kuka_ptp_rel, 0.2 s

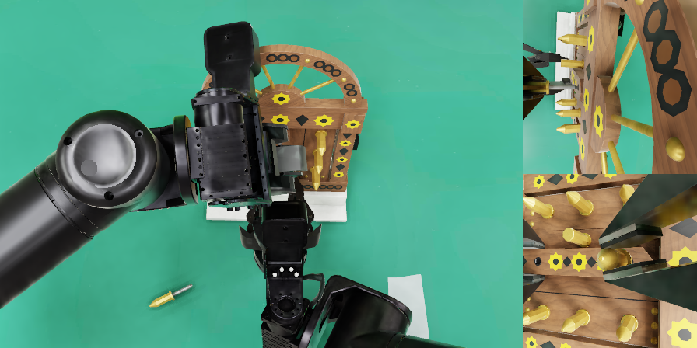R joints -41 -10 93 -66 -57 -22 -63, 561 35 87, 98 1 -18, 1 -100 1, 25. L joints -52 33 -58 -99 129 32 74, 513 40 201, 43 -23 -87, 1 -97 26, 10. Camera 140 55 832, 50 0 -86, 1 -100 0

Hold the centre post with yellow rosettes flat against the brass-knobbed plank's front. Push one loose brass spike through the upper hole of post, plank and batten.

R: GRIP(0.0)
L: PTP_REL {A1 -2.20, A2 0.59, A3 -2.68, A4 0.54, A5 1.00, A6 -1.25, A7 -1.42}
L: GRIP(0.0)
